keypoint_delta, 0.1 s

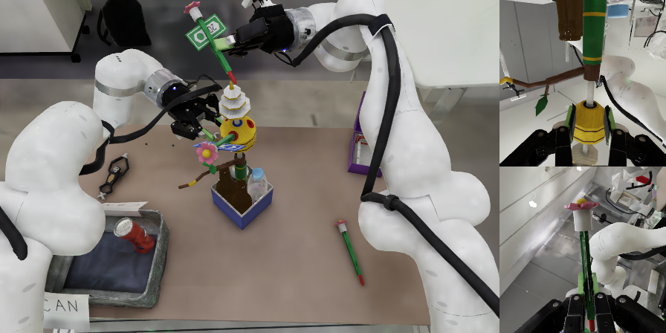R -59 495 579, -84 -20 -51, -41 85 33, 9. L -70 669 492, 72 -1 -69, 69 -1 72, 39. Camera 952, 0 86 51, 100 0 0

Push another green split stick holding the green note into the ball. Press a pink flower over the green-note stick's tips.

R487500481501518494507499492 L500500500497500497503500503
